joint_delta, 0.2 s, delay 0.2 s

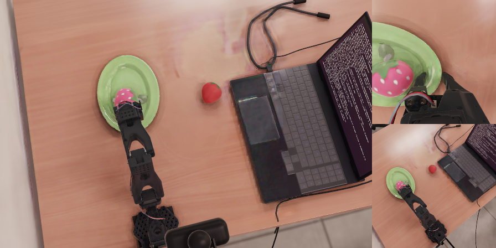R joints -1 22 -2 68 -5, 240 1 21, 4 1 -100, -99 13 -4, 25. Camera -308 6 1423, 35 -10 -93, -27 -96 0

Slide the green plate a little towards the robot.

R485308774430483494
